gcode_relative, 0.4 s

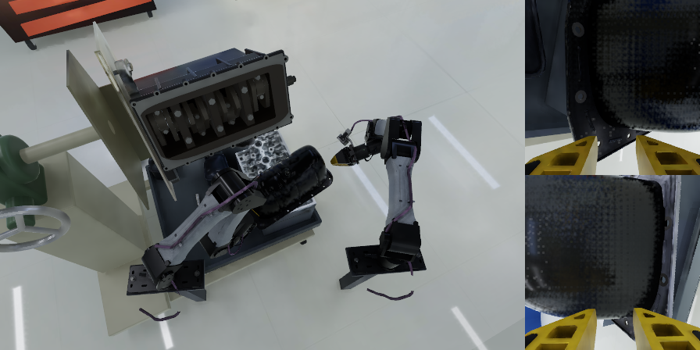R 416 -276 339, -7 89 -45, 31 -40 -86, 24. L 210 68 338, 60 -41 -68, 37 -62 70, 25. Camera -158 40 1353, 47 -2 -88, -8 -100 -2

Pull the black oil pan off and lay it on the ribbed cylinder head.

T1 G91 G1 X1.7 Y0.0 Z-1.7 A0.1 B-0.1 C0.0 S23.5
T2 G91 G1 X0.6 Y1.2 Z-1.5 A0.3 B0.0 C0.4 S25.5
